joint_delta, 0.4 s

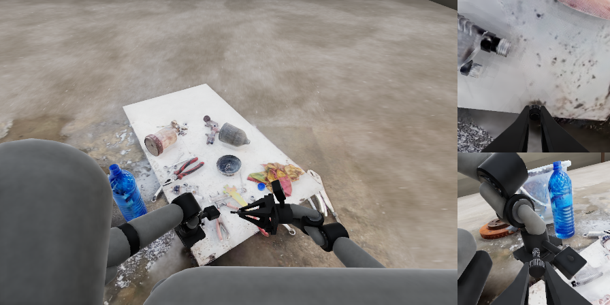R joints 11 27 -20 -89 20 -14 -74, 398 14 188, 1 100 0, 98 0 -21, 13. L joints -11 33 -47 -88 -2 61 -27, 388 176 19, 0 -2 -100, -79 -61 2, 11. Torso joints 51. Base. Camera 64 58 767, 71 0 -71, 1 -100 1

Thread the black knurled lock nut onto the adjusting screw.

R500500500500500500500487 L482573579440640515368489 B500500500
